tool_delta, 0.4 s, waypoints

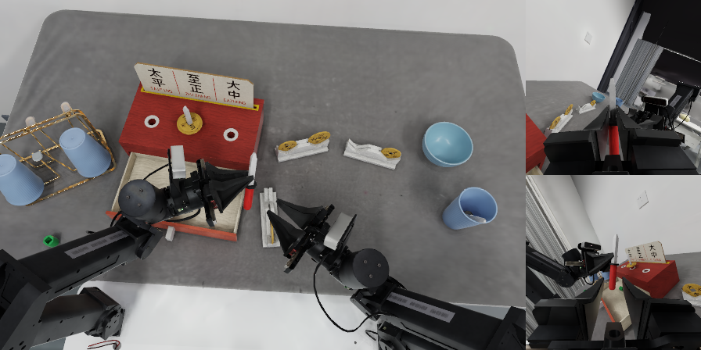R 43 669 206, -78 -12 62, 53 39 75, 32. L -16 638 258, 94 -12 30, 22 -45 -87, 10. Camera 876, 2 92 38, 100 -2 0

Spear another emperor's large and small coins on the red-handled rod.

R500500500500500500501 L512506510501512498490
